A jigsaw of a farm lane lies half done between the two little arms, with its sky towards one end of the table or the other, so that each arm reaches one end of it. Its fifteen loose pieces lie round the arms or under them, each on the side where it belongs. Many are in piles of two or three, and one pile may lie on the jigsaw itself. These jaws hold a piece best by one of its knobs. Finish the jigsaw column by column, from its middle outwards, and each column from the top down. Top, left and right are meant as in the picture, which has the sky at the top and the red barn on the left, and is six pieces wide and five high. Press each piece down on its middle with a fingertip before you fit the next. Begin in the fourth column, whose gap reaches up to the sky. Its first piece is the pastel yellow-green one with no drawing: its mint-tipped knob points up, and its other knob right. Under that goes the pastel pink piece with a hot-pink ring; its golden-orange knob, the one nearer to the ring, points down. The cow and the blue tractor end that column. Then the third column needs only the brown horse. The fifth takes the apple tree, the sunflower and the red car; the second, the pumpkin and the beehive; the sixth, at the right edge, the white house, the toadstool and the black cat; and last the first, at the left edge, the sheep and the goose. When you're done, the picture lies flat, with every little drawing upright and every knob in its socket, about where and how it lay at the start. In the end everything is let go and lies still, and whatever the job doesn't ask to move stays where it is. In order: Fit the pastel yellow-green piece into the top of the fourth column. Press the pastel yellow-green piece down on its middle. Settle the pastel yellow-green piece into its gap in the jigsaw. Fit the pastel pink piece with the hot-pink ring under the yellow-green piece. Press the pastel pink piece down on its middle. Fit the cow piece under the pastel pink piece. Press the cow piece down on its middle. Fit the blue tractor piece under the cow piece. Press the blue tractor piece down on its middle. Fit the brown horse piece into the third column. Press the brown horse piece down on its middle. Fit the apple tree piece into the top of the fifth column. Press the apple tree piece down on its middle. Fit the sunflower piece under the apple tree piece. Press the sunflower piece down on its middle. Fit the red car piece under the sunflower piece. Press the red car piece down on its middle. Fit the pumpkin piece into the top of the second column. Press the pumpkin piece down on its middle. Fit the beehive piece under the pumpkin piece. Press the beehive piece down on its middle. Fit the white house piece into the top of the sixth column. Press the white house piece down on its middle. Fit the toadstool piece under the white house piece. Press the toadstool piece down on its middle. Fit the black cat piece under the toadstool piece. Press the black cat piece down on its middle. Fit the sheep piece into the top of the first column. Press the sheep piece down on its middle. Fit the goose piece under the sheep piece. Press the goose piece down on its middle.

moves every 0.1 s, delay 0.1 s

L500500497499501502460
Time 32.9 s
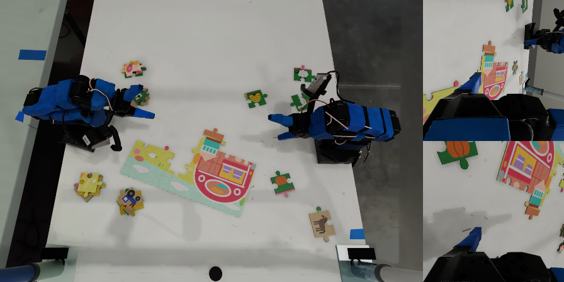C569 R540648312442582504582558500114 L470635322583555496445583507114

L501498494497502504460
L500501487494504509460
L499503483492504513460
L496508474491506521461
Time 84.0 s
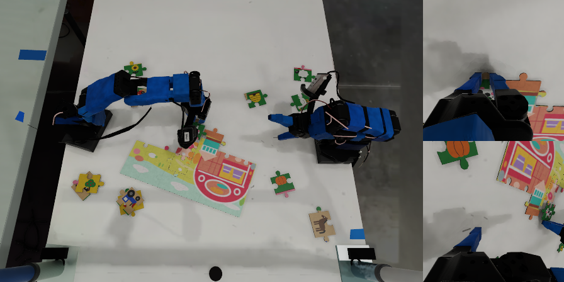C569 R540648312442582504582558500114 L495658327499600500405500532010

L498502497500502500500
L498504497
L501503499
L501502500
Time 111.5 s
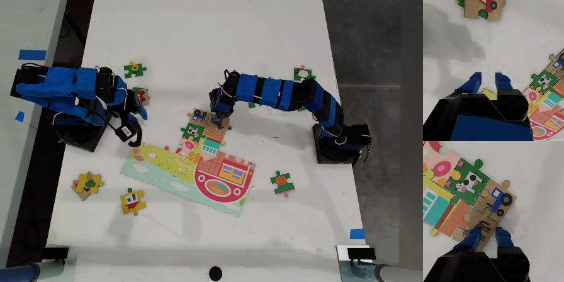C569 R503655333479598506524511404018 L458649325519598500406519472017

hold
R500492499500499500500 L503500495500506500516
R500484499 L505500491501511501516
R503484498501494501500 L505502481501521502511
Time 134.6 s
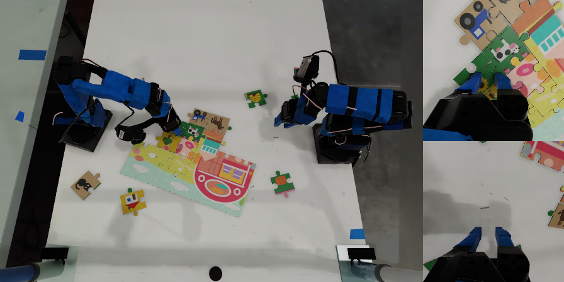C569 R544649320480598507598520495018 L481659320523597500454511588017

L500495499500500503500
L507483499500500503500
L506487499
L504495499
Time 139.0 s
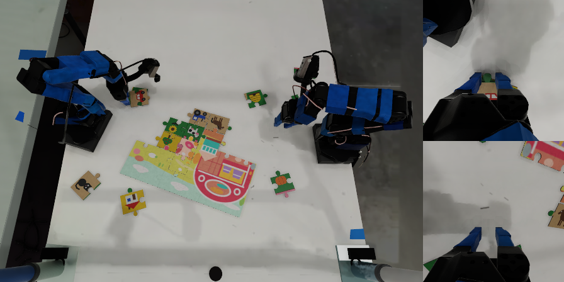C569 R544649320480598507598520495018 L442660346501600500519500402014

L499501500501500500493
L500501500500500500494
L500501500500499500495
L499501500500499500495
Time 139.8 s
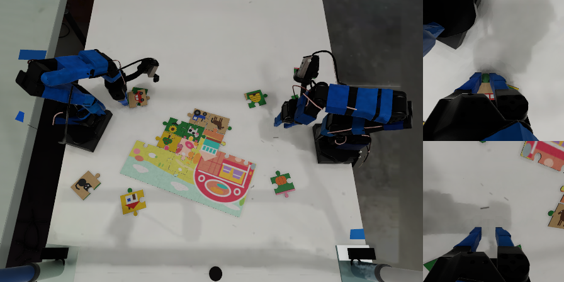C569 R544649320480598507598520495018 L442657346500600499525499403010

L535486500501481499500
L542495497500474500500
L543499490500471500500
L543498485501470499500
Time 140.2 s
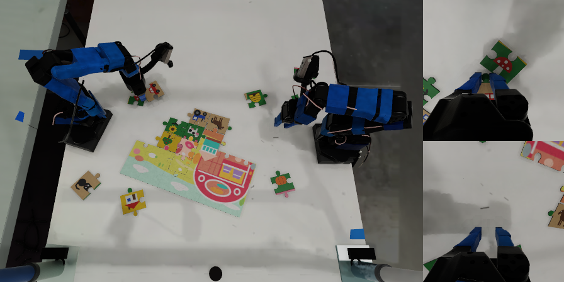C569 R544649320480598507598520495018 L457654344500600499559500420010

L542498480501471499500
L541497478501472499500
L532498478500478500500
L526498479500482500500
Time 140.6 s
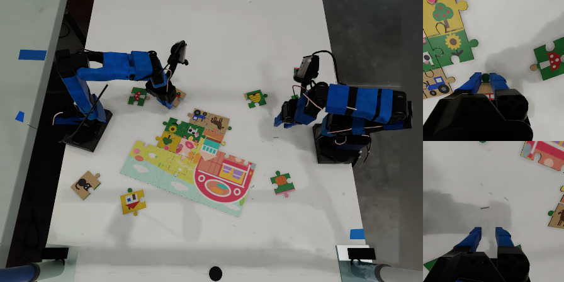C569 R544649320480598507598520495018 L473654336501600500587499450010

L517500484500488500500
L512502488500493499500
L505506490
L501508490500501500500
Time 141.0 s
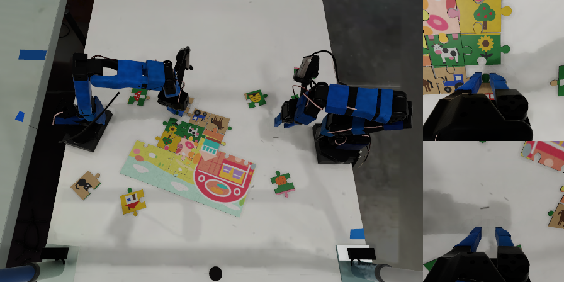C569 R544649320480598507598520495018 L477655331501600500593499463010

L499508492
L498508493500503501500
L499504495
L500501497
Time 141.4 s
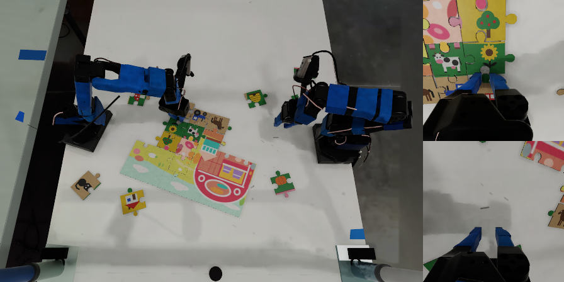C569 R544649320480598507598520495018 L477659329501600500592499461010

L500499498
L501499498
L501499498
L501499498
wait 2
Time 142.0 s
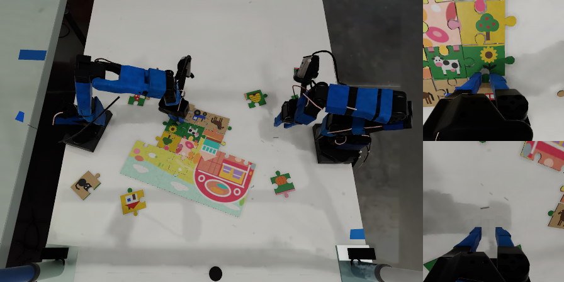C569 R544649320480598507598520495018 L477659329501600500592499461010

hold
L499500498500499500500
L499500497
L499502498
L499505500
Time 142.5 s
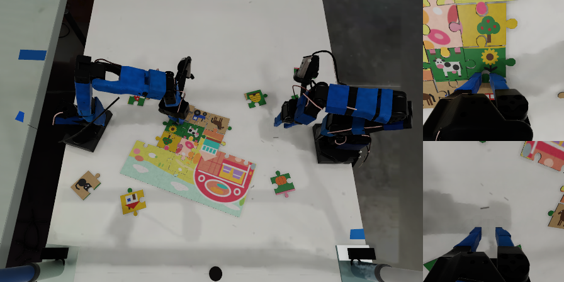C569 R544649320480598507598520495018 L477659328501600500592499461010

L499504500
L499502500
hold
hold
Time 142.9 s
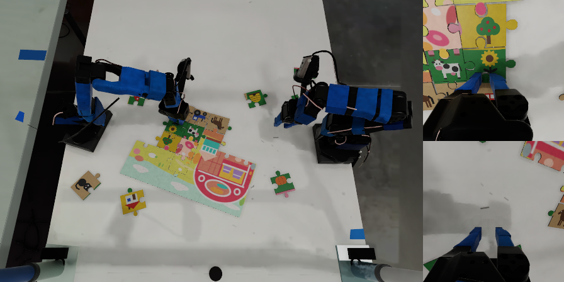C569 R544649320480598507598520495018 L477660328501600500592499461010

L499500500500499500514
L499500500500499500507
hold
hold
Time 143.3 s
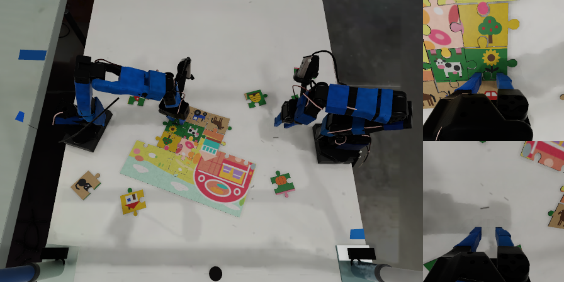C569 R544649320480598507598520495018 L477659328502600500592498461018

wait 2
L501498500500501500500
L503496499
L503492504500501502500
L502489510499500504500
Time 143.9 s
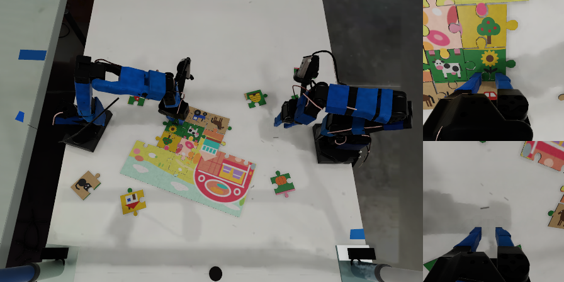C569 R544649320480598507598520495018 L477659328500600500592500461017

L504492516499498506500
L504496520498496509500
L503498518498497508500
L504498515498498505500
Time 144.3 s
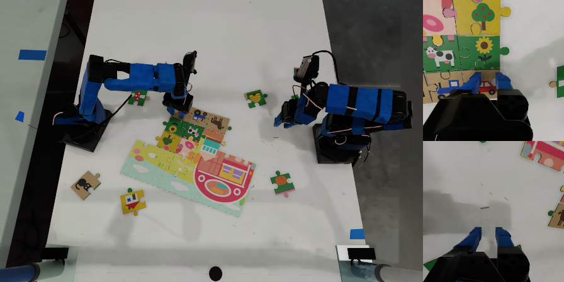C569 R544649320480598507598520495018 L477657333486599497592512464017

L503501511498499504500
L503503508
L499505504500499500500
L496507502
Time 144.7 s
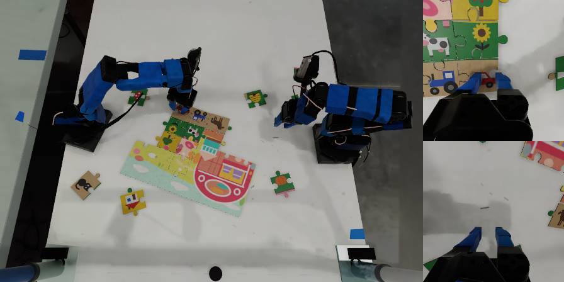C569 R544649320480598507598520495018 L477659336481598496592516465017

L495506501
L495505501
L496505501
L497504501
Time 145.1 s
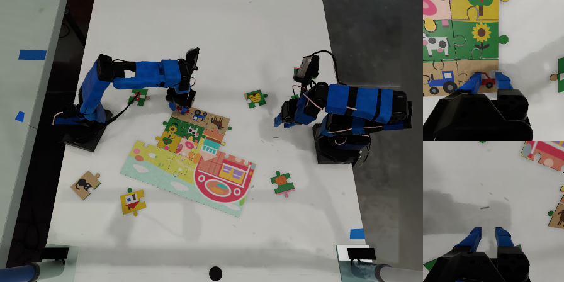C569 R544649320480598507598520495018 L477659336485599497593513465017

L502492503
L508481504
L507485504
L506492504501500496500
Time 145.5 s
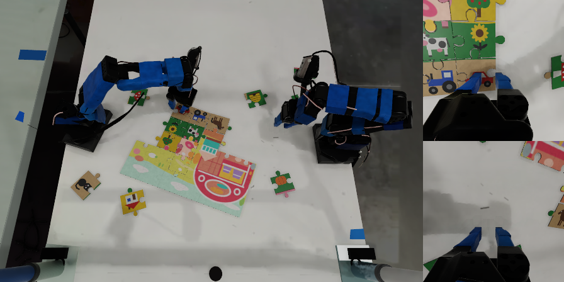C569 R544649320480598507598520495018 L479656336482598496592516465017

L501498502
L501498502
L501498502
L502498502
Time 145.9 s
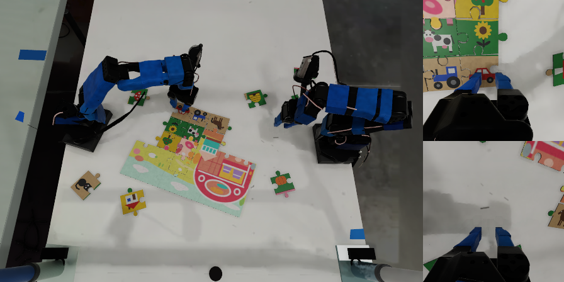C569 R544649320480598507598520495018 L478656336481598495592517465017

L501499502
hold
hold
hold
hold
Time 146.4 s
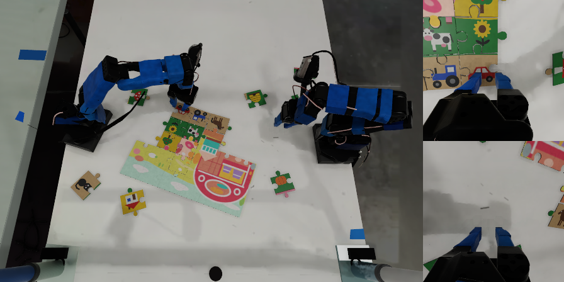C569 R544649320480598507598520495018 L478656337481598495592516465017

R497500497499499500515 L500493499500502498500
R494500494499498500515 L499486499500505496500
R493501489498496499511 L495484496498518496500
R492502487498496498500 L491487494496531497500
